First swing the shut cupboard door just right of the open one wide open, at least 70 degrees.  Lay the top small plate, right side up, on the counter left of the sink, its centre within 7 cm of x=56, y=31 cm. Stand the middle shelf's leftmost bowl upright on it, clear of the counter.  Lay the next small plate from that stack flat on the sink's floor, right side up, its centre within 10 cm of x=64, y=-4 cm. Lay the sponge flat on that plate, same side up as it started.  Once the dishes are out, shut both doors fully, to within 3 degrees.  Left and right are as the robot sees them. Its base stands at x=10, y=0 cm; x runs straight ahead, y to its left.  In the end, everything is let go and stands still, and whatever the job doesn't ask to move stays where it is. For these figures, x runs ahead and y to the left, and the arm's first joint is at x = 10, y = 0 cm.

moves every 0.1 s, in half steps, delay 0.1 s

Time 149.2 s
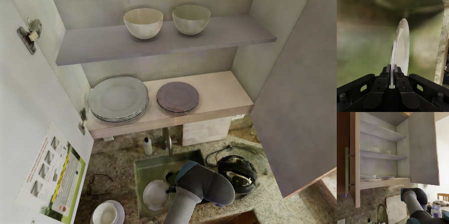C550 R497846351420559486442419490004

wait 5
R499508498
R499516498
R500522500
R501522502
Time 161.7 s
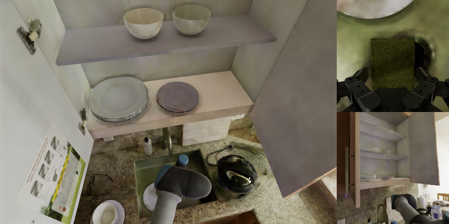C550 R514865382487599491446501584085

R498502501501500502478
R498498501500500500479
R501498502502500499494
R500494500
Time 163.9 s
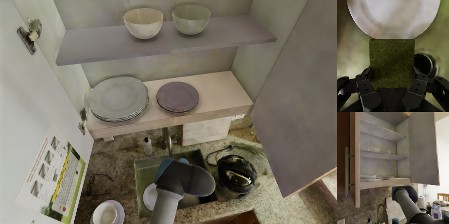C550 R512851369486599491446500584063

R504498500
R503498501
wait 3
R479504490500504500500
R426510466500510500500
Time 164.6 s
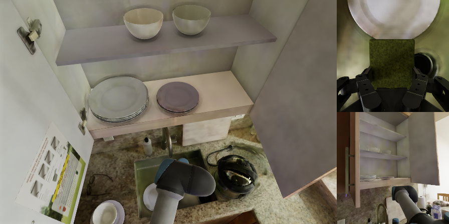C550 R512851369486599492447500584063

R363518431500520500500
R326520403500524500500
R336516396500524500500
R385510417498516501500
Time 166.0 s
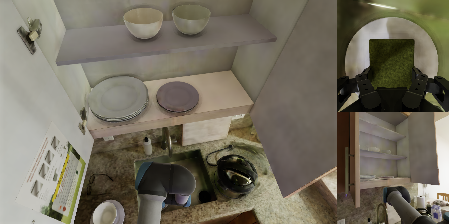C550 R479854349485599494462500592063

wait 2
R499510498
R499518498
R499524498
R499524498
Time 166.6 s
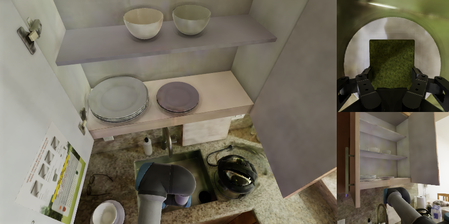C550 R478856348485599494462500592063

R500524500
R498524501
R499520503
R500514500
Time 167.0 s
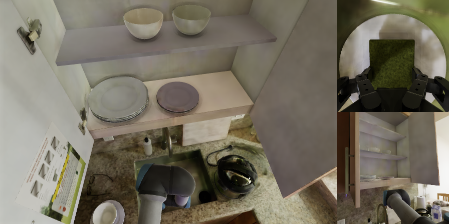C550 R478861348485599494462500592063

R501506502500500500522
R501502502500500500522
R501502502500500500521
R501500502502500499509
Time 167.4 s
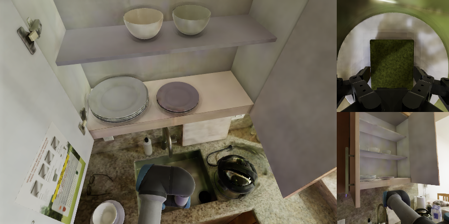C550 R478862348485599493462500592081

hold
hold
hold
hold
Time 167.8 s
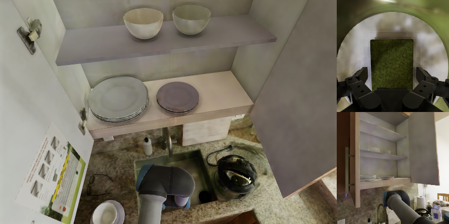C550 R478862348485599494462500592085

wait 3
R500482500
R500464500
R500434500
R501418502
R501406502
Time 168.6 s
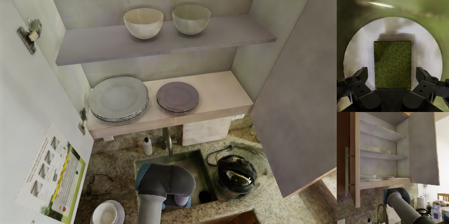C550 R478855348485599494462500592085

R500404504
R499438503
R499470503
R501498502
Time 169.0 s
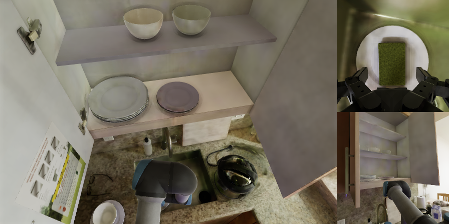C550 R478841348485599494462500592085

hold
R498472488502500499496
R496446475504500498500
R492410454506500495488
R490394446508500494492
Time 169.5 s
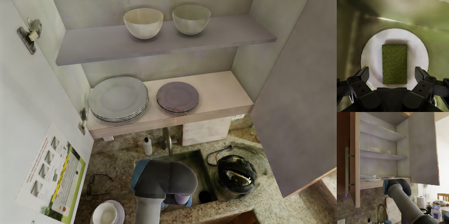C550 R478833344487599496462499592080

R487382435510500493486
R484384434511500495493
R480386431512500496487
R479390430512502496493
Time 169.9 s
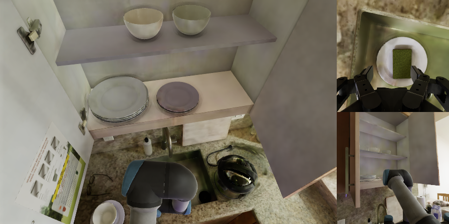C550 R475815333490600501462495592066

R478392426512502496487
R474394423511502495493
R473394422512502496487
R470396421512502496493
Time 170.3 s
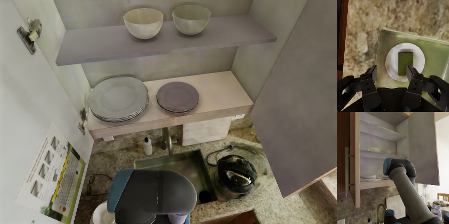C550 R471796319493599508463490592053

R469398419512502498487
R467400418512502496493
R466402416514502497487
R466402416514504497493
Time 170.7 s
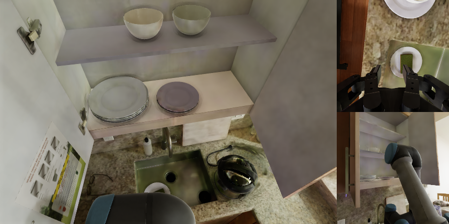C550 R465777304495599515464484592039

R466402416514504497487
R464402417512504498493
R461404416514504497487
R461404416515504499493
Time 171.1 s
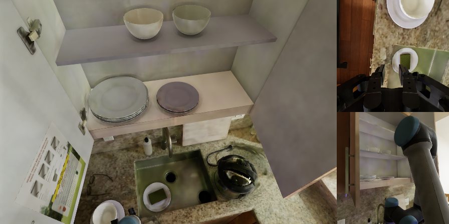C550 R459760289497597523465477591026

R460404417515504499487
R460402417513504500493
R458402418515504499482
R458402418515506499488
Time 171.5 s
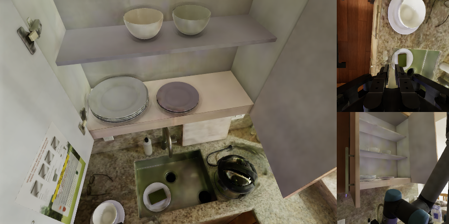C550 R452742274499595532468469589012

R455400422516506501489
R454398425516506501500
R454396429518506500500
R454396429518508500500
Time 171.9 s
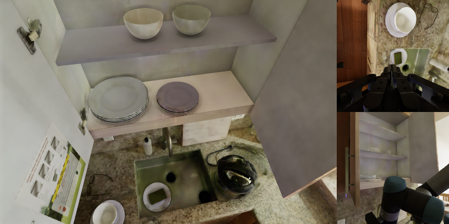C550 R444724259500591541471460587001

R454392433519508502499
R453390434519508502499
R452388442519508502499
R451386444521510501499
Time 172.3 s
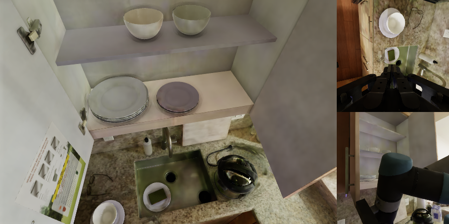C550 R436705247503586552475450583001

R451384453521510502499
R451382458521510502499
R452380468521510502499
R452376473521512502499
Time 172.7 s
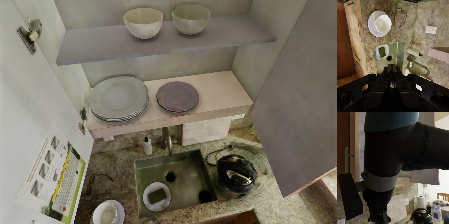C550 R427684239506578562481440577001

R454374485521512502499
R456372493521512502499
R459374508523512502499
R461372516524514503499
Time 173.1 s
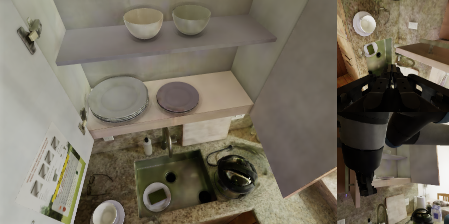C550 R419661236510569572487429569001

R465374529522514504499
R467374537522514504499
R471380549521514502499
R473382557521514502499
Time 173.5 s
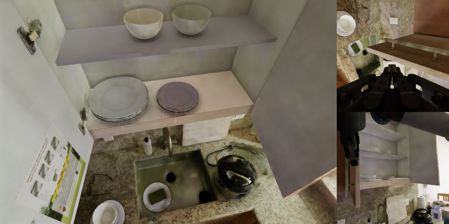C550 R412637241515558580494419559001

R478386567520514503499
R481386573520514503499
R485392580517514502499
R487394583517514502499
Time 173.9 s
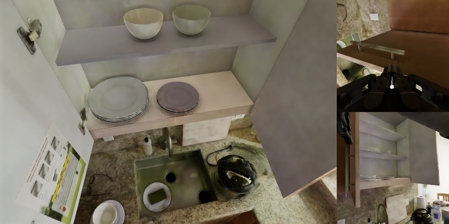C550 R408616253521547585500413548001

R493436556512510501499
R498472526504504500499
hold
hold
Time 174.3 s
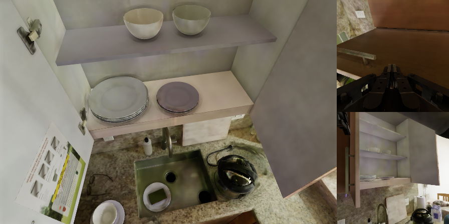C550 R407606262525542587503410543001

hold
R510500502
R519500502
R523500502
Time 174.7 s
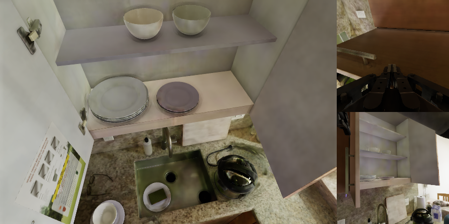C550 R408606262525543587503410543001

R521500502
R518500504
R519500506501500502499
R520498508
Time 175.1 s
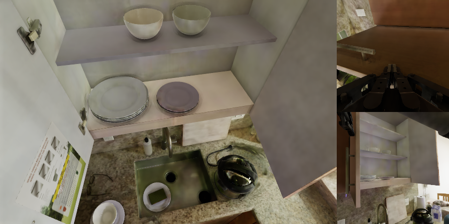C550 R411606262525543587503410543001

R522498509502500504499
R526498511501500506499
R531500513501500506499
R532498515501500506499
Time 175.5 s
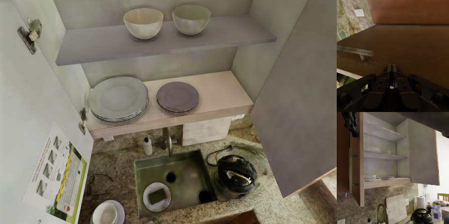C550 R415606264524543587505410543001

R532498515
R532498515500500504499
R532500515500500504499
R531500516501500506499
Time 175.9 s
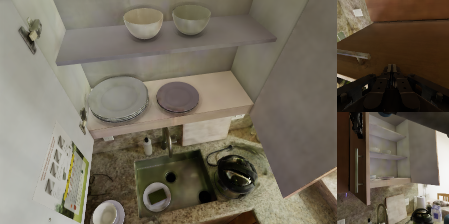C550 R421606266523543587508410542001

R529500517
R529500517501500506499
R529500517
R529500517501498506499
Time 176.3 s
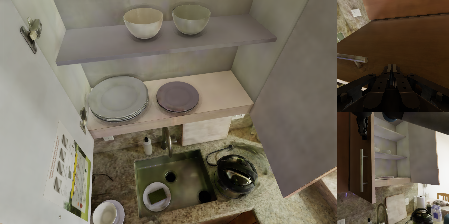C550 R426606269521543588511410542001

R530500518500498504499
R530500518501498506499
R528500519
R527500518500500504499
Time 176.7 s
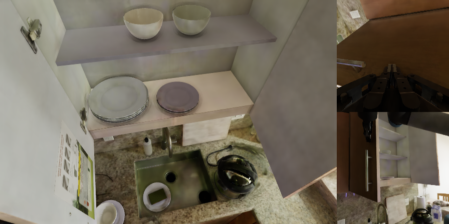C550 R431606273519543588514410541001

R526500520498498505499
R526500520499498507499
R526500520
R524500521500498504499
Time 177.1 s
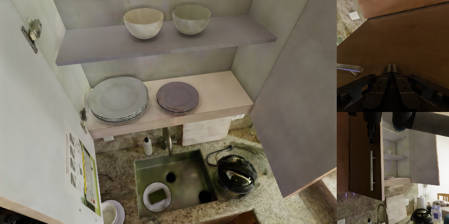C550 R435606276516544588516411542001

R525500523
R524502524500496504499
R525502523500496504499
R524500524500494504499
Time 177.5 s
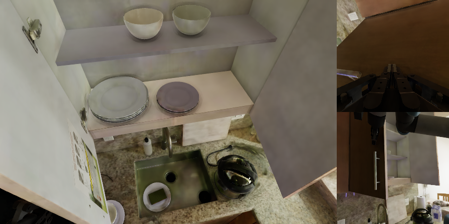C550 R440606280514544588518411542001

R524500524500494504499
R522500525
R521500523499496503499
R520500526499496503499
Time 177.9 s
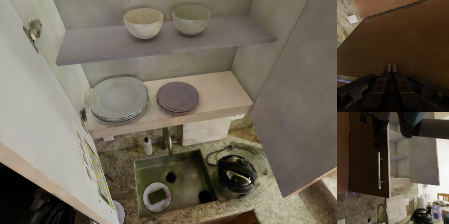C550 R444606285510545589519411543001

R520500526500494504499
R521500527500494504499
R520500526500496504499
R518500527499496503499
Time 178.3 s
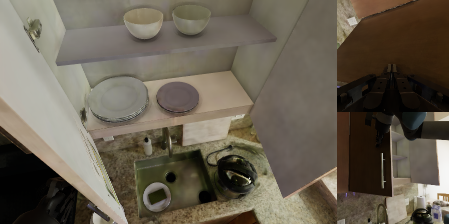C550 R447606289506545589520412544001

R518500527500496504499
R517500529500494504499
R516500528500494504499
R516500528499494503499
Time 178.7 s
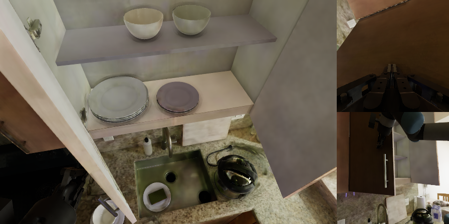C550 R450606294502546589521413544001

R516500528499496503499
R517500529499496503499
R515500528500496504499
R515500528500494504499
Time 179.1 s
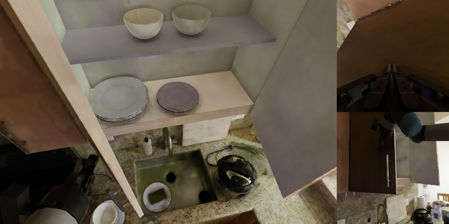C550 R453606299498546589521414546001

R515500528498494505499
R517500529497496504499
R516498528499496503499
R516498528499496503499
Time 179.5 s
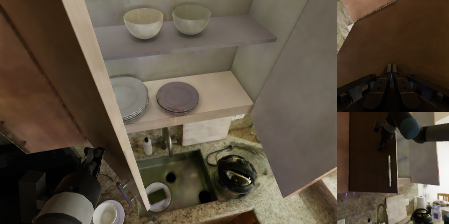C550 R456606305494547588522415547001

R516498528
R518500527500498504499
R518498527500498504499
R518498527
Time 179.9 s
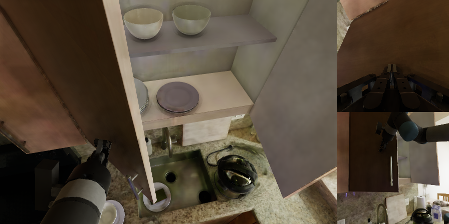C550 R459606309492548588523416548001

R516498528499498503499
R516498528499498503499
R519498528500498504499
R519498528500498504499
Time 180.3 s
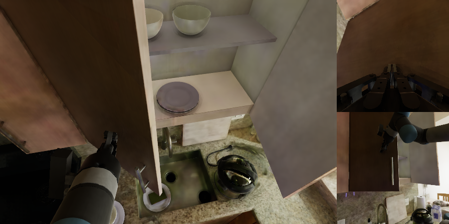C550 R462606314490548587525416549001

R517498529
R516498530499498503499
R515498528
R517498529497498504499
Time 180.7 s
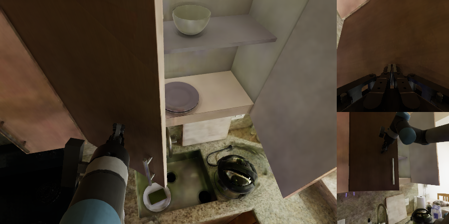C550 R465606319488548587526417550001

R516498530
R516498532
R515498528501500502499
R515498528
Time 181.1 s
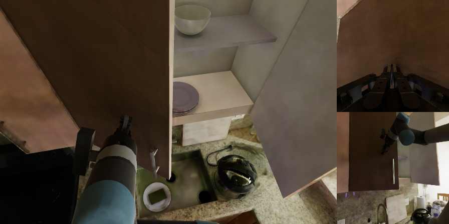C550 R468606325486549586527418551001

R516496530500500504499
R515496533
R516496530
R513498529501498502499
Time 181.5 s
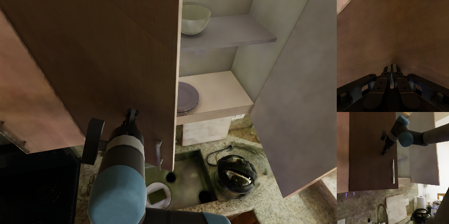C550 R470606330485549586529419551001

R512498532
R510498533499500503499
R512496532
R511496530499500503499
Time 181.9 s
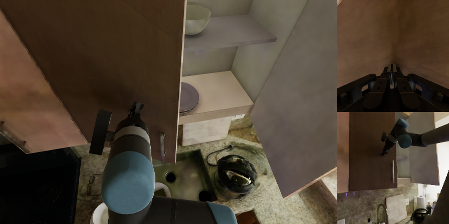C550 R472606335484549586530420552001

R510498533
R508498534
R510498533499500503499
R508496532
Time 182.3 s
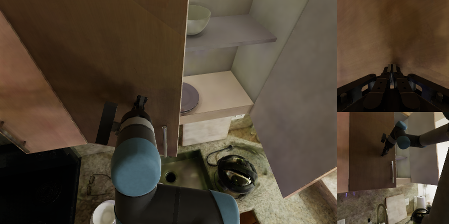C550 R474606341484550585531420552001

R508496532
R506496533501498502499
R506498533
R504498534499500503499
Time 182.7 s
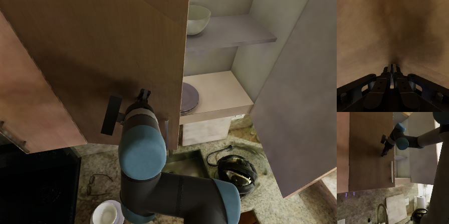C550 R475606347482550585532421553001

R504498534
R503496532499500503499
R501496533
R501496533
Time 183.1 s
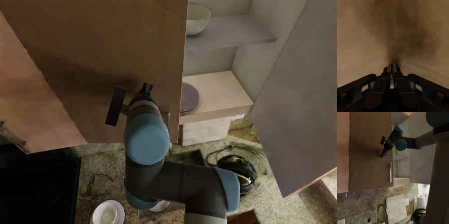C550 R476606353482550585533422553001

R500496534501500502499
R499498532
R497498533500498504499
R496498531
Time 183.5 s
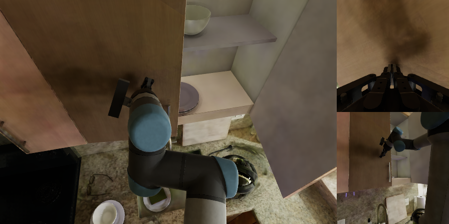C550 R476606359481550584534423554001

R496496531
R498496523
R498496517
R499490498
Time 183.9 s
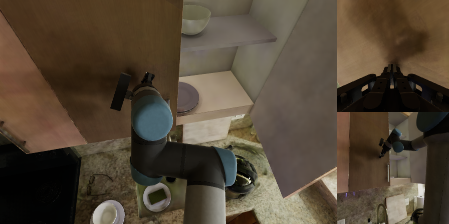C550 R475606363480550584535423554001

R502482486
R507464465
R508452455
R511442447
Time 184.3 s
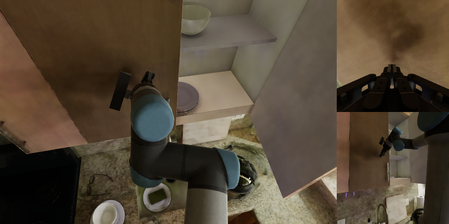C550 R476603360480550584535424554001

R511442447
R507460465
R502480483
R499496498
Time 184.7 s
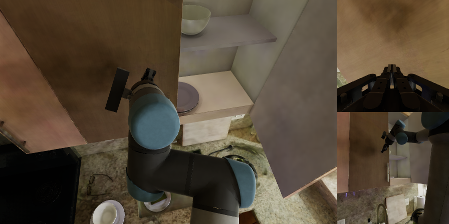C550 R478595353480550584535424554001

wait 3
R509500500498502501499
R533506503497504499499
R573514505491510496499
R613522505489514492499
R648530498485520492499
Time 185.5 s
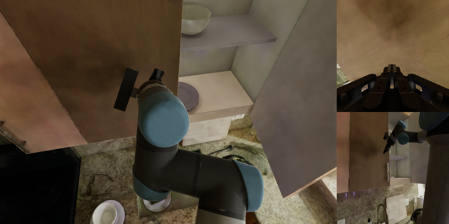C550 R486596353484553583536425555001

R676536488480522492499
R697542473477526494499
R711544452475528495499
R718546430475530499499
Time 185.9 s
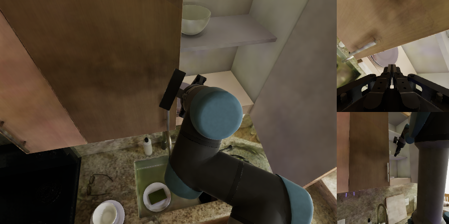C550 R518603350498564577541430559001

R717544406474530502499
R709542386476530506499
R692542367477530507499
R674538354480530510499
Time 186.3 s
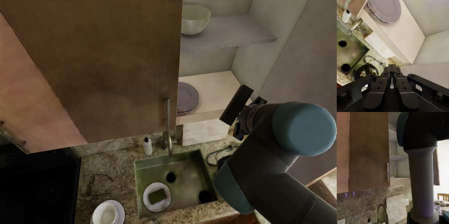C550 R557611333510576565554441560001

R652534345484528513499
R629528344488526515499
R604524348490524516499
R581520357494524514499
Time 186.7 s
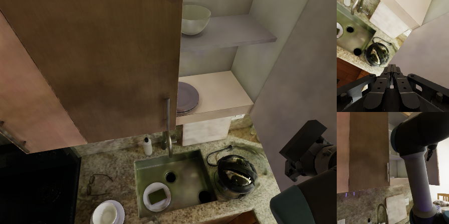C550 R584618305514583554568452555001

R562516371496522513499
R544512389499518512499
R532508409500514509499
R520506434501512506499
